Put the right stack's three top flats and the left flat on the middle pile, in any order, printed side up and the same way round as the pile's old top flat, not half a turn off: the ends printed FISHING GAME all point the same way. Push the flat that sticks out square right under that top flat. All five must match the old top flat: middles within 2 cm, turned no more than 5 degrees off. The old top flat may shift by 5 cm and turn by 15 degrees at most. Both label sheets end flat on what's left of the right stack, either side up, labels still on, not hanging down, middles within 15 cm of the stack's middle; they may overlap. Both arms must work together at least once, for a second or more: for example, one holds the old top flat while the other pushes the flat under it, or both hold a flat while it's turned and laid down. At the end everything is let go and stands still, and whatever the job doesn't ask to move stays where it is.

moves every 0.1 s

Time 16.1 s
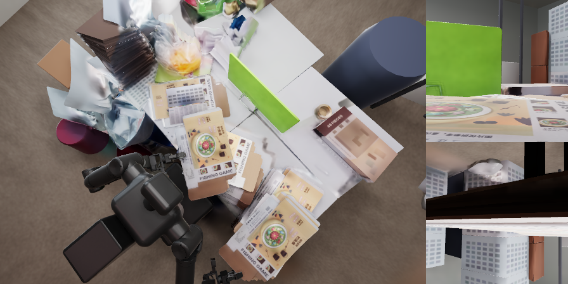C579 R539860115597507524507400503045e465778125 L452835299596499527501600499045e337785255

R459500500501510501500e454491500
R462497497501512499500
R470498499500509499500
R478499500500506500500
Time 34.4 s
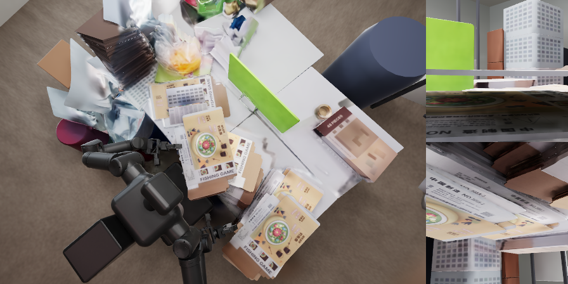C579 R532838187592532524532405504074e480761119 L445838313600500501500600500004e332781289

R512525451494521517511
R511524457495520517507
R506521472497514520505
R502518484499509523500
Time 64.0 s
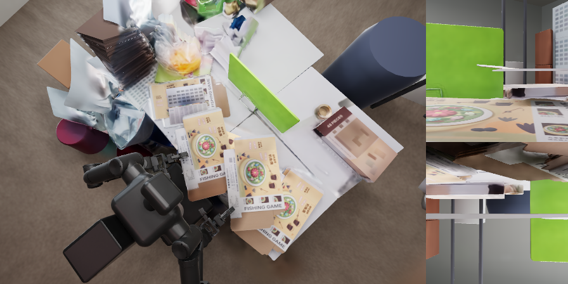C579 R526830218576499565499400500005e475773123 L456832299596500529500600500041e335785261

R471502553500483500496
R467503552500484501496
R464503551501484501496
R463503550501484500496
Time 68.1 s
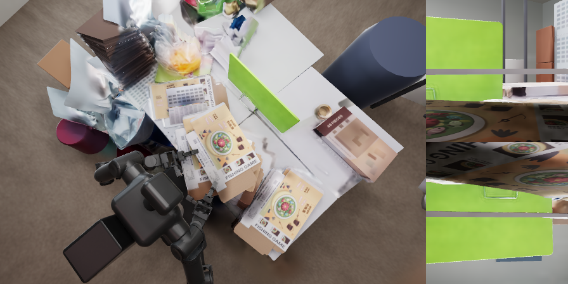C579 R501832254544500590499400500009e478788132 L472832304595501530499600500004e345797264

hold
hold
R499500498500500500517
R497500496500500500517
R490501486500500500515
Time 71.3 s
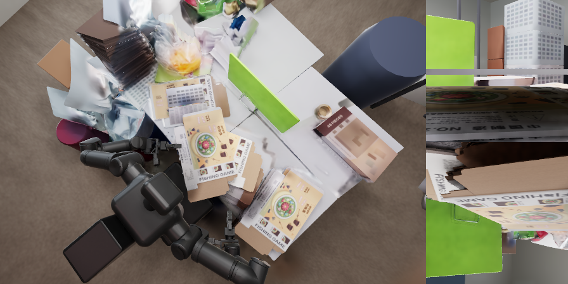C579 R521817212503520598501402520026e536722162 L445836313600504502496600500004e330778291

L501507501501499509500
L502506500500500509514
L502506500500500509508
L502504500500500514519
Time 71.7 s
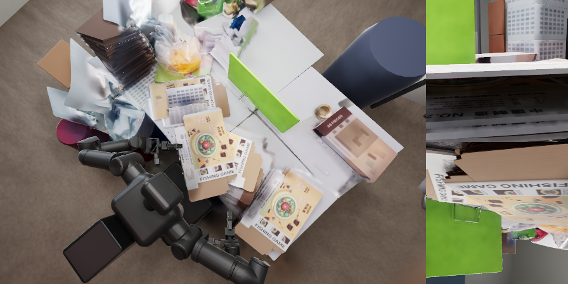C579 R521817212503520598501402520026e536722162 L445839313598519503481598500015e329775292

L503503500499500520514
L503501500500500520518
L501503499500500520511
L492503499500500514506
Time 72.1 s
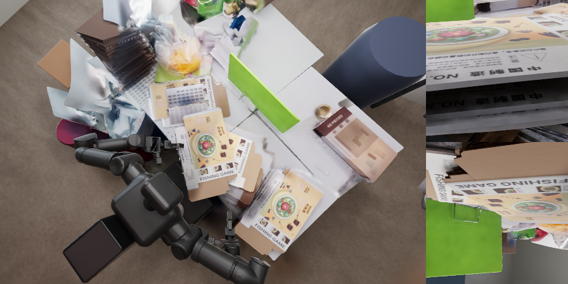C579 R521817212503520598501402520026e536722162 L446841313589545503455589499034e327769294

L484501499500501508500
L475504499500500505500
L472502499
L476503499
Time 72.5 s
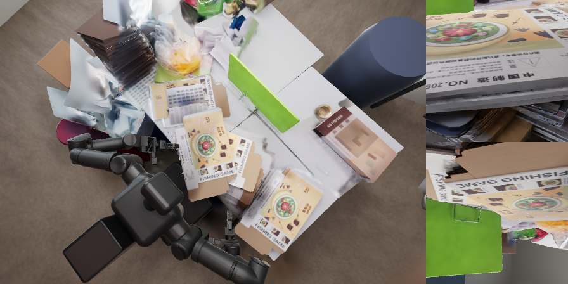C579 R521817212503520598501402520026e536722162 L437840313587549502451587499035e324763292

L482504501
L482504511500497504506
L480504521499495505506
L470509536498491508514
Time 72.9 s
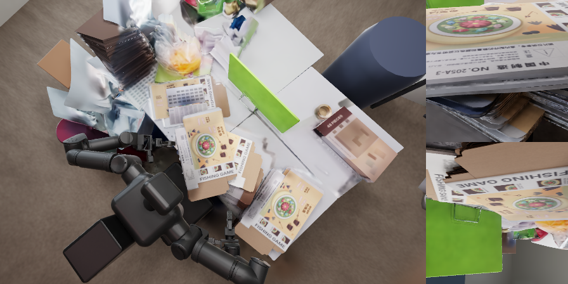C579 R521817212503520598501402520026e536722162 L430841319585552506448585494042e323759290

L461515548498488511511
L458520552498487512515
L458523552498487511510
L458525551498487511515
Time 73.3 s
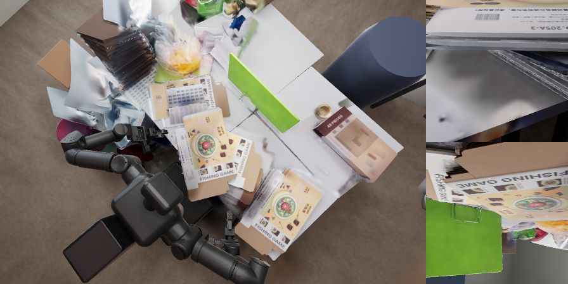C579 R521817212503520598501402520026e536722162 L414849339574564519439577480059e323757292

L459525551497487511511
L460524552497487511515
L460524552498487511510
L461523549498488510513
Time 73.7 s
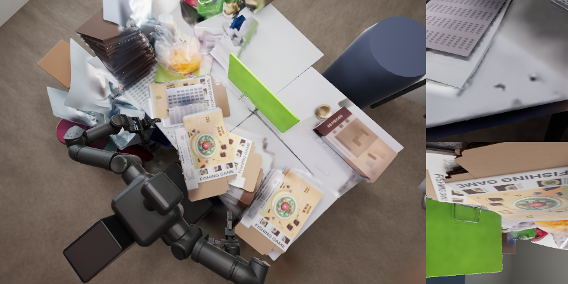C579 R521817212503520598501402520026e536722162 L398858360560575528434567465076e325758299

L463522546498489510509
L473517532498493507506
L483511520499496504500
L491507508
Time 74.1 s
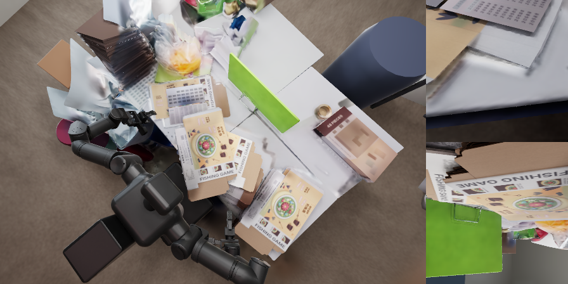C579 R521817212503520598501402520026e536722162 L389863372552579532433561458084e328760305

L496503502
L497502499
L497502499
L497502499
L497502499
L498502499
L498501499
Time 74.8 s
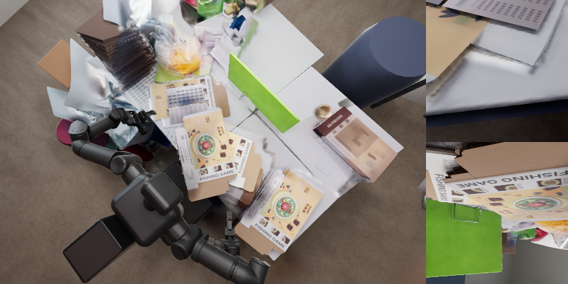C579 R521817212503520598501402520026e536722162 L388864373551580532433561458084e328760305

hold
hold
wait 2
L500506500
L500512500
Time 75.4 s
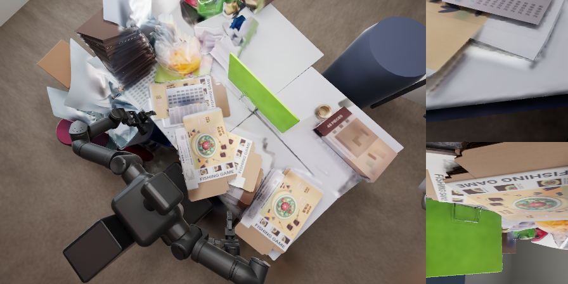C579 R521817212503520598501402520026e536722162 L388865372551580532432560457084e328760305

L501521500
L501528501
L501524500
L501517500
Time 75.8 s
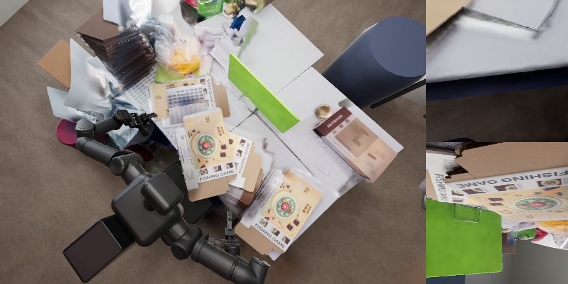C579 R521817212503520598501402520026e536722162 L387875372551580532432560457084e332765309

L502508501
L502503501
L501500502
hold
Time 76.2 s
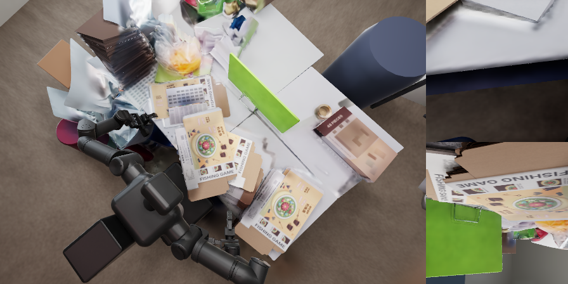C579 R521817212503520598501402520026e536722162 L387876372551580532432560457084e333766310

L501499501
L502499501
hold
hold
hold
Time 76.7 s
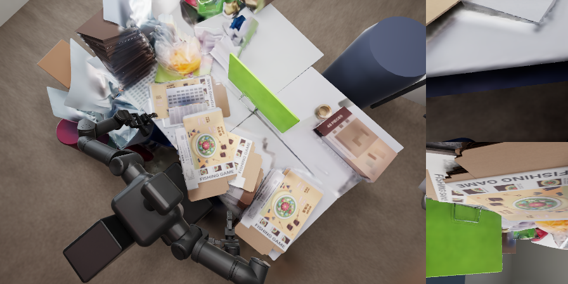C579 R521817212503520598501402520026e536722162 L388876372551580532432560458084e333766310

L500502500
L500504500
L499504500
L500504500
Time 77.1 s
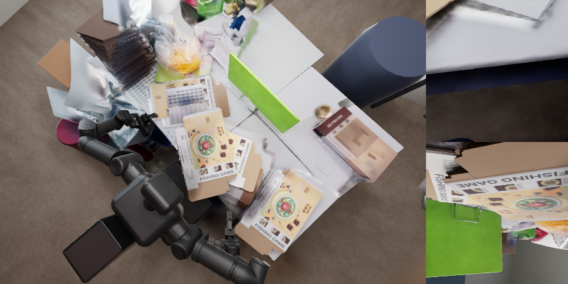C579 R521817212503520598501402520026e536722162 L388877372551580532432560458084e333767311

L500505500
L499504501
L499504501
L500500500
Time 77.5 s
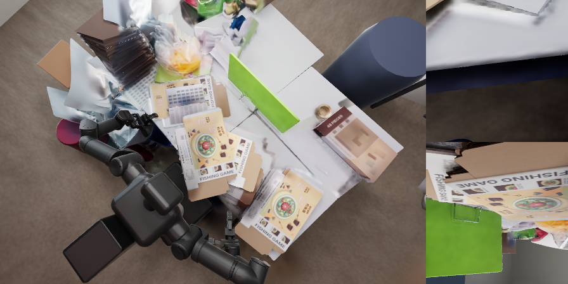C579 R521817212503520598501402520026e536722162 L388878372551580532433561458084e334768311

L500500500
hold
hold
L499503500
L499505500
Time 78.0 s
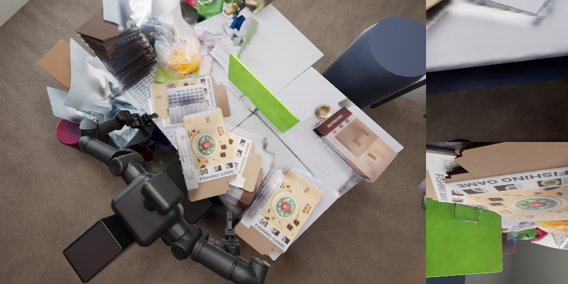C579 R521817212503520598501402520026e536722162 L389879373551579532433561458085e334768311

L498504500
L497503499
L493503498
L489503497
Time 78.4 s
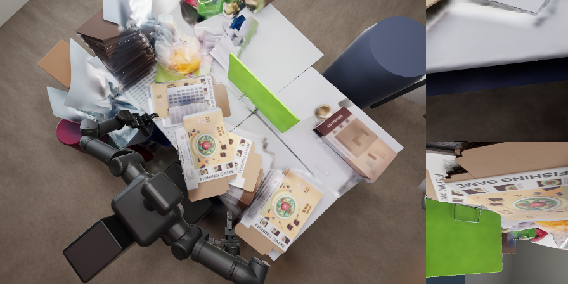C579 R521817212503520598501402520026e536722162 L389879373552579533433561458086e334768311

L484503497
L481504497
L480504497
L479504497
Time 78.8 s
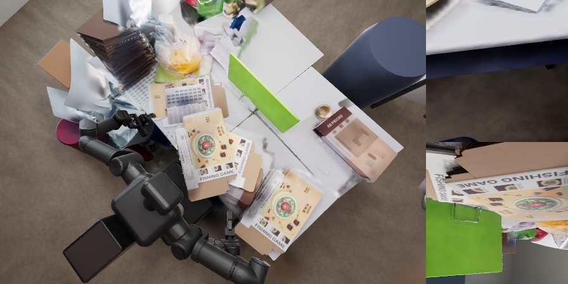C579 R521817212503520598501402520026e536722162 L384879373552579533433562458086e334767311

L478504496
L478503496
L478503496
L478503497
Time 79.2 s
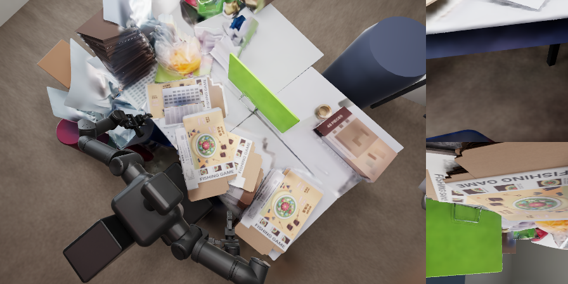C579 R521817212503520598501402520026e536722162 L377879372552579533433562458086e333766310

L478503497
L479503497
L485503497
L491503497
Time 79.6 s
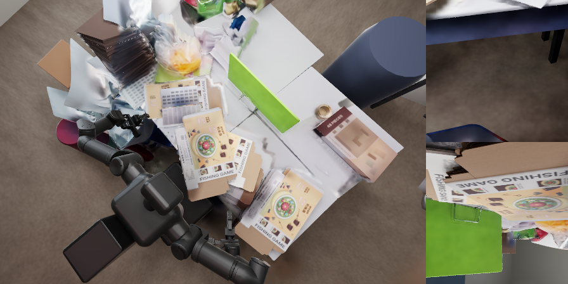C579 R521817212503520598501402520026e536722162 L373879372552579533433562458086e333766310

L494503497
L494503498
L494503498
L494503498
L495503498
L495503497
L500495498500499500500
L505486499
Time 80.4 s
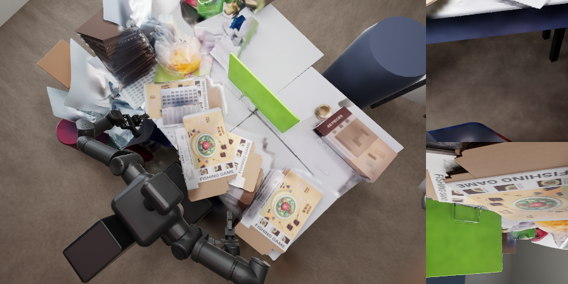C579 R521817212503520598501402520026e536722162 L373878371551579533433561458085e331765308

L519474492501492498500
L529466485503486497500
L542476472504479495492
L552488470505474494492
